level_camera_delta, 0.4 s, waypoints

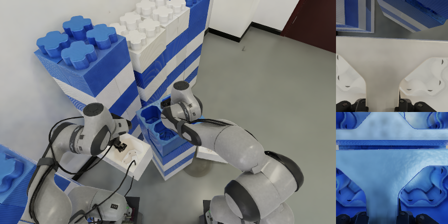R 45 926 511, -1 100 -2, 83 2 56, 28. L -262 856 348, 0 100 0, 89 0 -46, 28. Camera 1752, -1 83 55, 100 1 0

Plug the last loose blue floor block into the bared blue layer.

R492498511501502499472 L500500500500500500472
